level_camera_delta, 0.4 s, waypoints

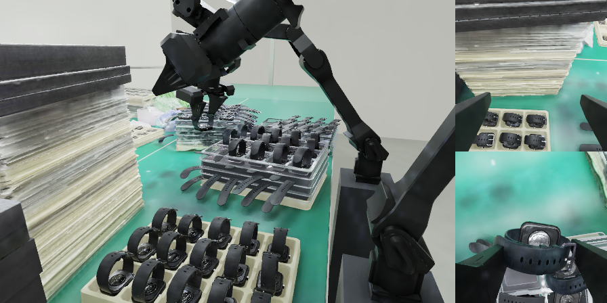R -68 183 829, -18 97 14, 58 -1 82, 55. L -83 55 477, -76 60 25, 30 -1 95, 86. Camera 353, 0 33 95, 100 0 0

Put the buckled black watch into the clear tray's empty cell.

R535495450496473492494 L500500500
